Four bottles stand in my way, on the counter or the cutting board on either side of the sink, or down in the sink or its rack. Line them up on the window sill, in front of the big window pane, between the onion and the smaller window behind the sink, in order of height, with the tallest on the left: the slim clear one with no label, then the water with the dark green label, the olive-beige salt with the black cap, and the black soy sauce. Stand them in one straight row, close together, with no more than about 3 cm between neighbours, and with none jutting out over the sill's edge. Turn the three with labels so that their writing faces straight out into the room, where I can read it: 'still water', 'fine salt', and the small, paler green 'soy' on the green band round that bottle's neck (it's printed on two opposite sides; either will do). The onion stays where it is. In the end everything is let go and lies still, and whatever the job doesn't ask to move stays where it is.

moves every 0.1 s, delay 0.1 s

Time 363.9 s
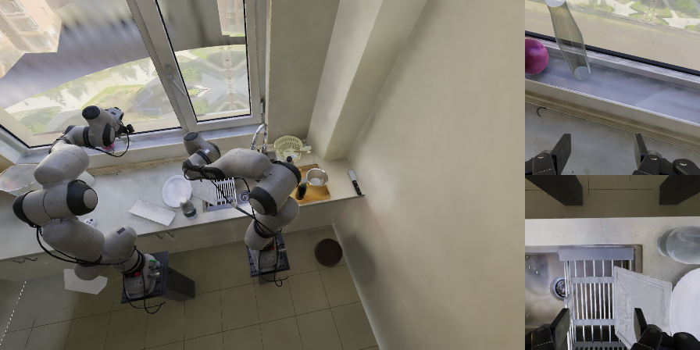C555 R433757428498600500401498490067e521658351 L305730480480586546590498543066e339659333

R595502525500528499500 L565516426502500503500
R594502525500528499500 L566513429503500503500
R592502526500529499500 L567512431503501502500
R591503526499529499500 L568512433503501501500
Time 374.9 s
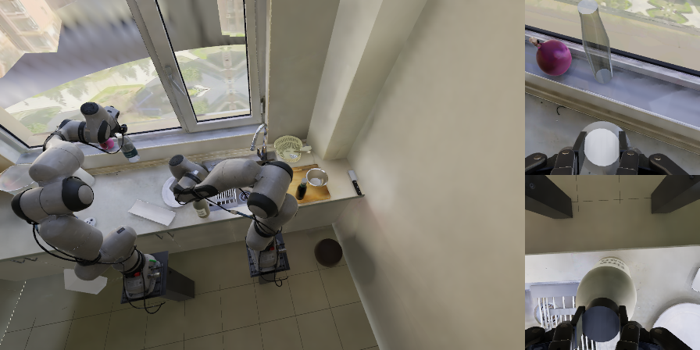C555 R410769400500600500401500485037e512657352 L290728489474587541587503549035e326661344

R443493506500489501490 L495470577506502499490
R453493505500491501490 L499469562506502500490
R460492504500493501490 L501466551506502501490
R468493503500495502490 L502464542506502502490
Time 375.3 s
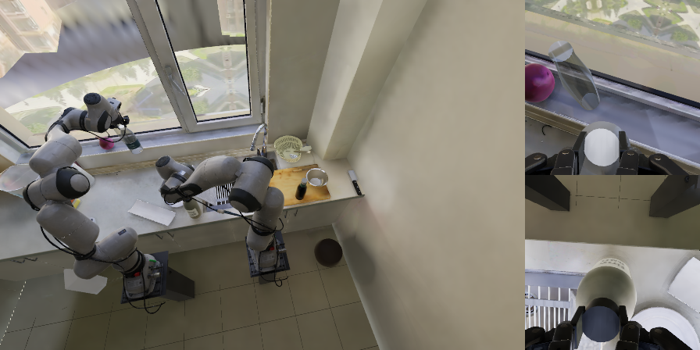C555 R395774402501600500404501474037e496657357 L286730508477588542587500549035e312672361

R474495502500496502490 L502462537506502503490
R480496501501497502490 L503462534506502503490
R485496501501498502490 L503463532507502504490
R488495501 L504465532507502504490
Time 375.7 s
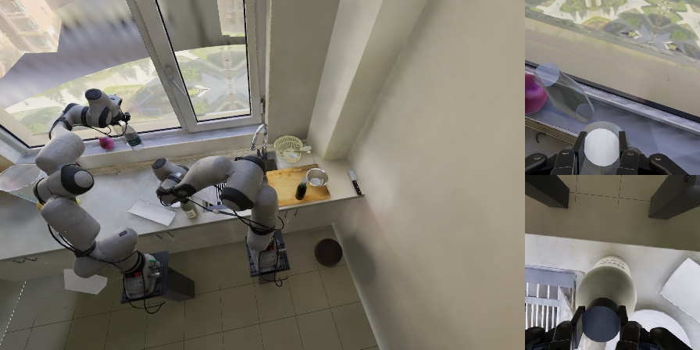C555 R391779402502600499404501471037e489659359 L284730515477588541587499549035e309678368

R490493501 L504467531506502504490
R491491500 L504470529506502503490
R492493500 L505473527506503503490
R493493500 L505476523507503504490
